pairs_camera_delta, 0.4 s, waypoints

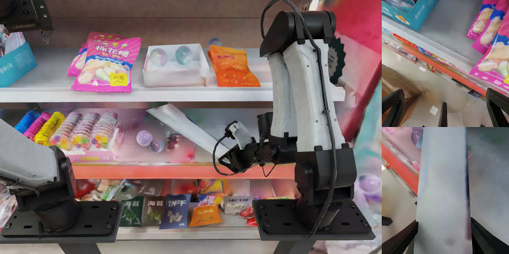R 115 92 719, -57 17 80, 70 -42 58, 54. L -344 -170 447, -32 32 89, 86 -30 41, 98. Camera 598, 1 -80 -60

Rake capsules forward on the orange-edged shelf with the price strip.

R: position x=-12 y=-7 z=-40 rotation rx=+5.3 ry=-10.2 rz=-14.8 grip=-40 | L: position x=+0 y=+0 z=+0 grip=+1
